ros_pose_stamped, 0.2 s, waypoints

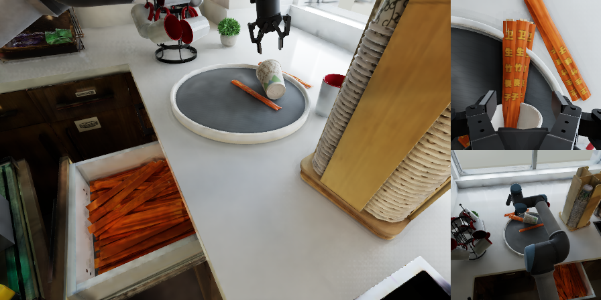R 922 11 128, 19 -10 -98, 80 -57 21, 60. Camera 284 -514 405, 47 55 -69, 77 -63 2
pose: {position: {x: 0.9220, y: 0.0113, z: 0.1281}, orientation: {x: 0.883, y: 0.457, z: 0.061, w: 0.086}}
gripper: {position: 0.0598}

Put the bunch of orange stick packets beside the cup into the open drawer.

pose: {position: {x: 0.9184, y: 0.0194, z: 0.1221}, orientation: {x: 0.878, y: 0.469, z: 0.054, w: 0.079}}
gripper: {position: 0.0599}
